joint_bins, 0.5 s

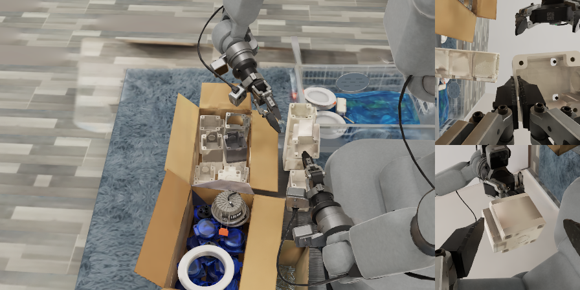R joints 4 71 -125 54 126 -32 -75, 267 -16 309, -50 82 -27, -7 -35 -93, 78. L joints 54 -45 48 -65 -104 20 61, 202 55 277, 19 -98 -8, 16 -5 99, 3. Camera 352 844 1160, 5 -68 -74, -100 -7 -1

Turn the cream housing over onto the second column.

142 141 128 126 105 156 156 201 101 131 140 116 174 111 103 0
